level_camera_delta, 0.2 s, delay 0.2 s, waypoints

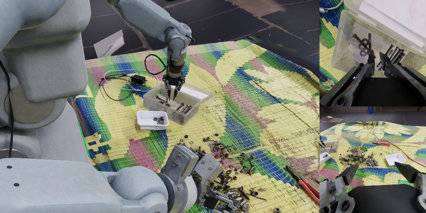R 142 575 470, 61 59 53, 65 2 -76, 101. L 48 755 1099, -7 100 7, 99 8 -10, 15. Camera 809, 0 59 81, 100 0 0

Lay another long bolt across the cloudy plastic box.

L477500516499462500504
